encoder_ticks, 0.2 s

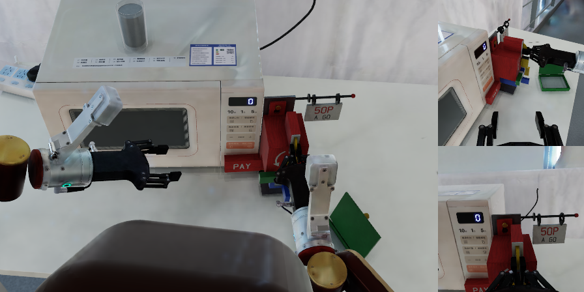R joints 11 26 -37 -103 27 2 -31, 570 -118 184, 99 14 0, 14 -99 -1, 4. L joints -61 69 69 -106 -65 17 -27, 487 111 227, 43 -80 -42, -88 -48 0, 56. Camera -46 -22 939, 63 5 -78, 8 -100 0
2174,2346,1622,881,2352,2069,1698,4,1359,2828,2830,842,1305,2238,1741,56

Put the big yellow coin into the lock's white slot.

2174,2346,1622,882,2352,2068,1698,19,1359,2828,2830,842,1305,2238,1741,56
